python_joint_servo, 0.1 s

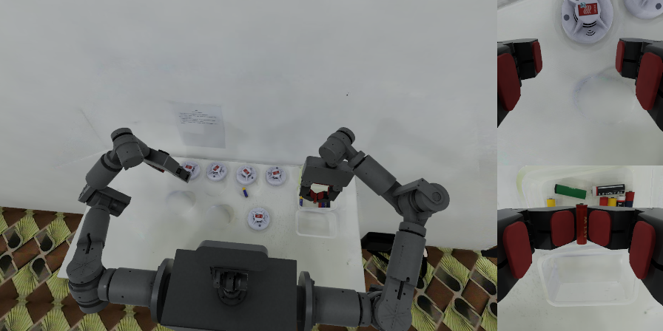R joints 15 74 4 -67 -79 -102 -123, 477 -292 62, 0 1 -100, -8 -100 -1, 2. L joints -153 -72 129 -105 -54 120 -38, 526 333 98, 28 -12 -95, -38 -93 1, 106. Camera -135 -40 1271, 53 4 -85, 9 -100 1
right.servo_j([0.259, 1.293, 0.067, -1.173, -1.387, -1.778, -2.150])
right.gripper.move(0.002)
left.servo_j([-2.668, -1.252, 2.253, -1.836, -0.950, 2.099, -0.669])
left.gripper.move(0.106)

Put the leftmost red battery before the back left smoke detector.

right.servo_j([0.281, 1.304, 0.080, -1.143, -1.378, -1.806, -2.165])
right.gripper.move(0.000)
